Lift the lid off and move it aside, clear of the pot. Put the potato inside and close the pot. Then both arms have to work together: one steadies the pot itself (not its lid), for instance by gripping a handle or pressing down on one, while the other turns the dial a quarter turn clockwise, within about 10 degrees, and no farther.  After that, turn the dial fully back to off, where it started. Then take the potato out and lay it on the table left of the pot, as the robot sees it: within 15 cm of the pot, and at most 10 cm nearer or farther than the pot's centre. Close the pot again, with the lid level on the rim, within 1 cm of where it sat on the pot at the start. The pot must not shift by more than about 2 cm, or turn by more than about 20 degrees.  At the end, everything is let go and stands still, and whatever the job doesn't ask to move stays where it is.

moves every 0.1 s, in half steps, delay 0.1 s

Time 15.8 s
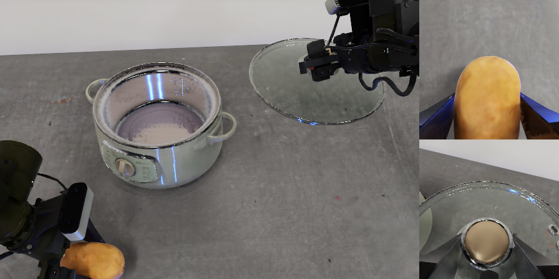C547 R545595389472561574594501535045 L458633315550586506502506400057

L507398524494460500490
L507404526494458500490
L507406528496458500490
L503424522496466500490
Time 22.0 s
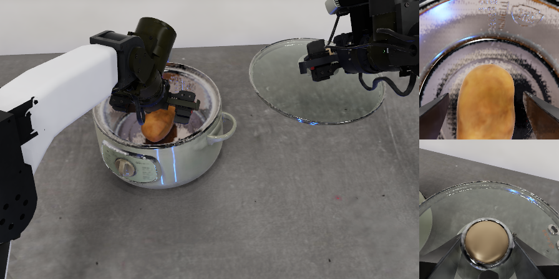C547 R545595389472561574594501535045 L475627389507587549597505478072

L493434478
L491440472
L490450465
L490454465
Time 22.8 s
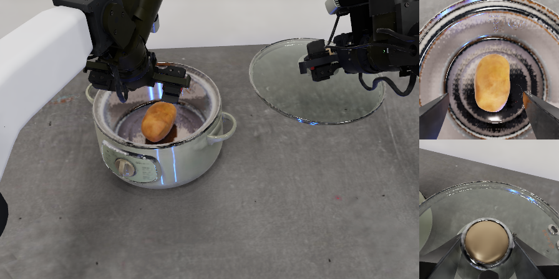C547 R545595389472561574594501535045 L472609381506587548597505477072

L497482486
L497484486
L497484486
L497482486
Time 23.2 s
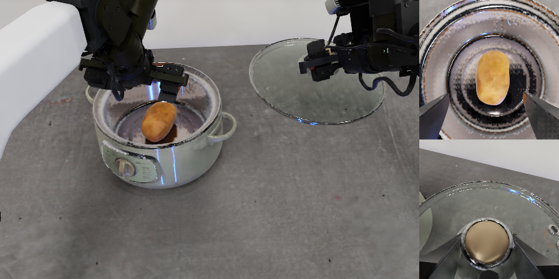C547 R545595389472561574594501535045 L471606379506587548597505477072

L499484488
L500490492
L500494494
L502494496
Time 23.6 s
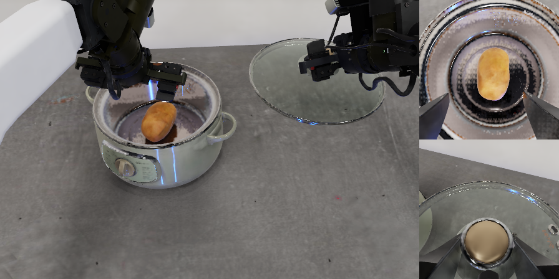C547 R545595389472561574594501535045 L471605378506588548597505477072

L502494498
L502494498
L502494498
L502494498
L500496498
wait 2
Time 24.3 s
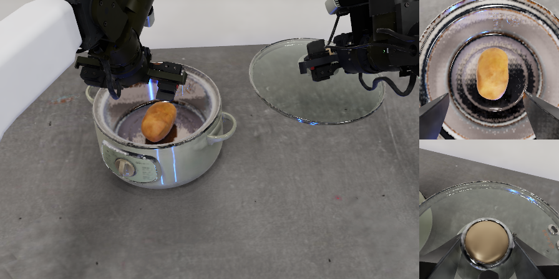C547 R545595389472561574594501535045 L471604377507587548597505477072

hold
hold
R478500499500496500490 L489502483506496494500
R454500498500494500490 L478502467512492491500
R432502497500490500490 L470492456523488483500
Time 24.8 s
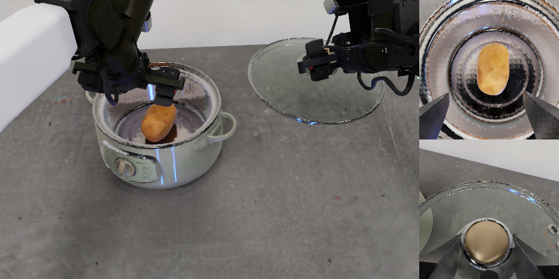C547 R543595389471561574593500536045 L469605374507587549597505478072

R424502498500488500490 L468488454527486479500
R444502501500494500490 L476490467523488481500
R446502501500494500490 L479490473521492481494
R438502501500494498490 L478496467521492481494
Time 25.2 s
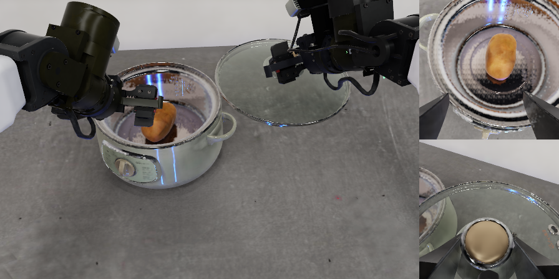C547 R529595388464560571589501545045 L463605365511579561599497486071

R430502501500494498490 L476494461521492481500
R452504498 L487490479515494485500
R454504498498494500490 L491494486515496485500
R448504501498494500490 L487502477517494483500
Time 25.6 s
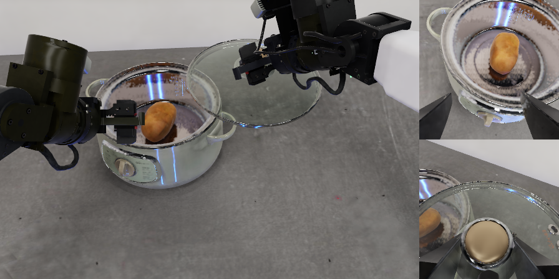C547 R516595387460560569587501550045 L459605358515571569599489490066

R432504503500494498490 L484504469519494479500
R448504495498494500490 L491496486515496485500
R450504494498494500490 L495498490515496483494
R446504499498494498490 L495506484517496481494
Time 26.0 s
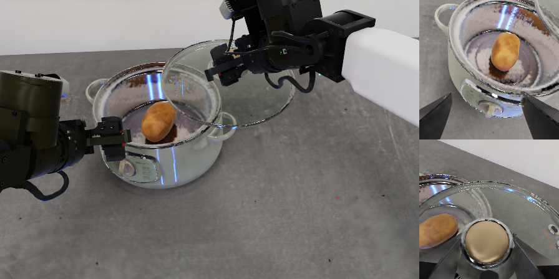C547 R505595387456560566583501555045 L456606353519563575598480493065

R434504505500494498490 L491510478517496477500
R452506498 L497500490513498485500
R452508496498494500490 L498502492515498481500
R444504499498494498490 L499512486519496477500
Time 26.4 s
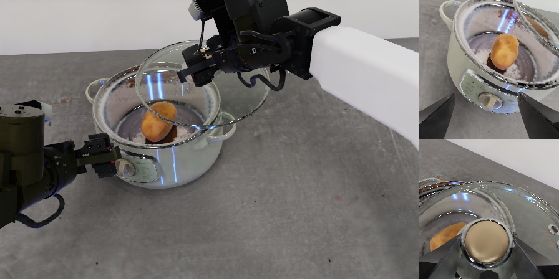C547 R494596387452560564580500560045 L455609349523555580595470494061

R446502503500494498490 L499514486517496477500
R444506495498494498490 L502514490521498473495
R444508495498492498490 L505520488524498467495
R448512499498494498490 L507528488524500461494
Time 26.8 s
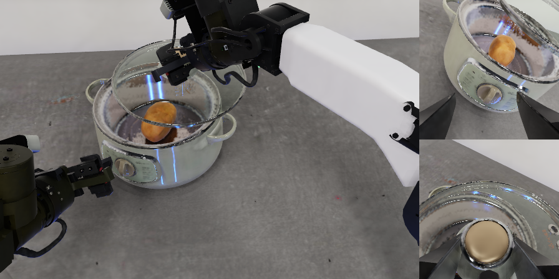C547 R484595388450560562578500563045 L454614346527546585591459493059

R452516498498494498490 L510526493526500459500
R468526498 L512524497526502461500
R480532499 L514520497528502461500
R492534502 L512506501526502467500
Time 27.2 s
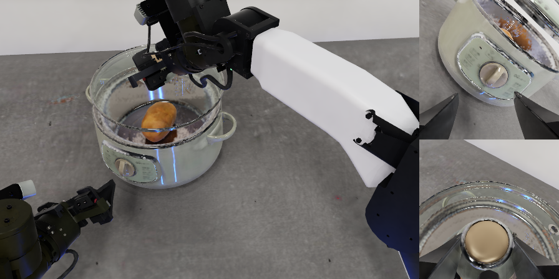C547 R474598387447561559574500567045 L456627343535529589578439489053

R500532504 L510494500523502473500
R502530504 L506484500517502485500
R504522504 L504484498510502495500
R502512504 L502488498
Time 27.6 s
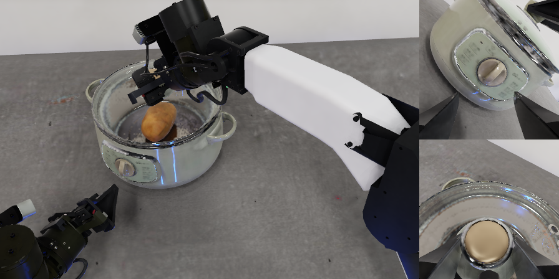C547 R473606386448563558574500567045 L457628343538515591569430483053

R504512504 L502498496
R504508504 L502498496
R504506502 L502498498
R506506502500502500526
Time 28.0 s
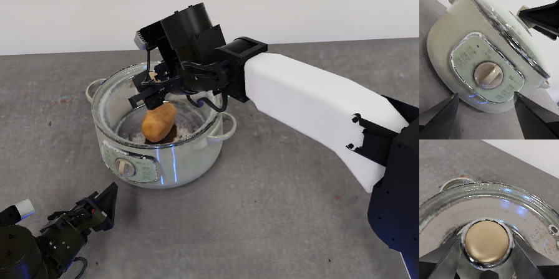C547 R473607387446560559574500567045 L457627343538513592569430482053

R506506502498502500526
R506508500498502498522
R510534493490500492500
R510542493491500490500
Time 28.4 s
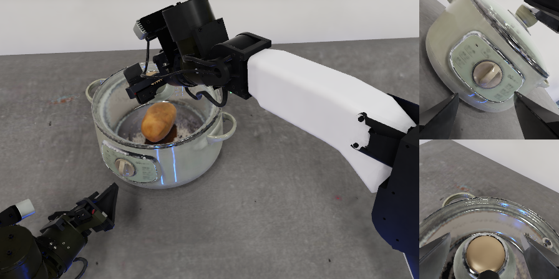C547 R472603388444556562574500567069 L457627343538513591569430481053

R506530494492500494500
R502518498
R515490485
R527464471
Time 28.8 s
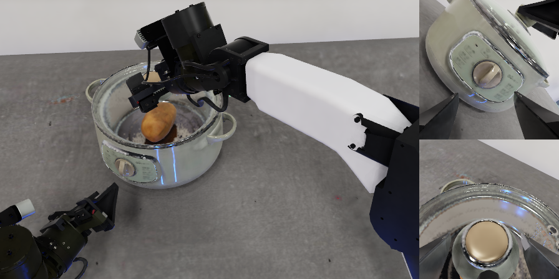C547 R473607386446560559574500567069 L457627343539513591569430481053

R540450458498512508500
R546448452495522518500
R534468470495520516500
R525482473495522520500
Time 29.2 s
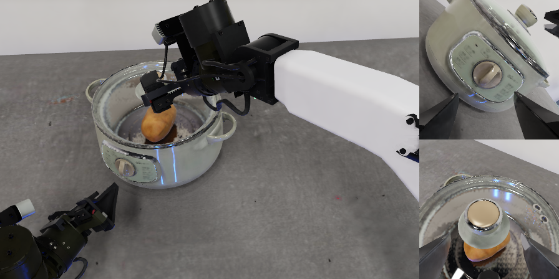C547 R480601380448560561578505562069 L457627343539513591569430481053

R530492469493526524500
R534492464491532528496
R534486468493534530500
R534488468492534532495
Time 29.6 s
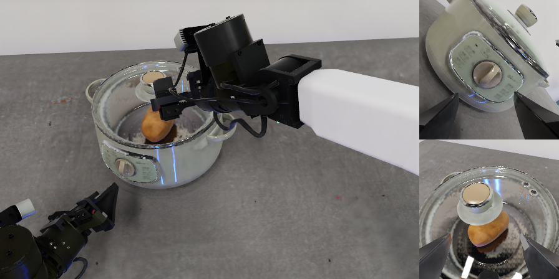C547 R486601373451558565585518549069 L457627343539513591569430481053

R536492468492534532500
R536490468494534532500
R536490468494534532500
R534490470494534532500
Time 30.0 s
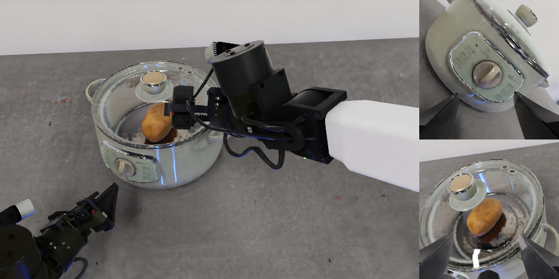C547 R494602365456554572589537526064 L457627343538513591569430481053

R533492472494534532500
R531496476494534534494
R529498479496534534494
R527500483496534534495
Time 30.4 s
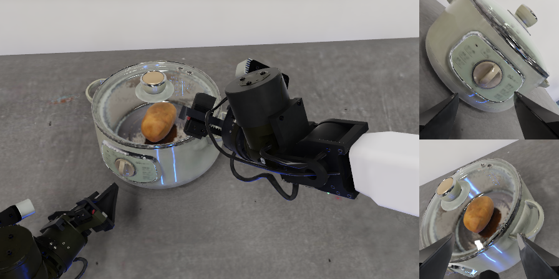C547 R500603359462550578584554506061 L457627343538513591569430481053

R525500485496532534500
R523504489498532534500
R518506493498532534500
R516506495498532534500
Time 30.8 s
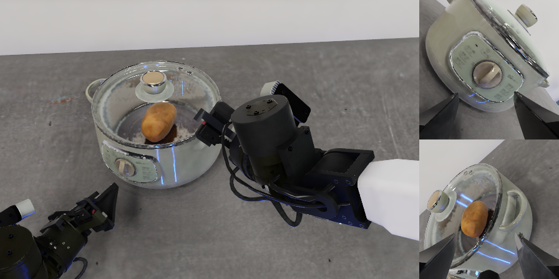C547 R504606356468546583571569489058 L457627343538513591569430481053

R516506497500532536500
R514512501500532536494
R512514503500532536494
R510514504500530536495
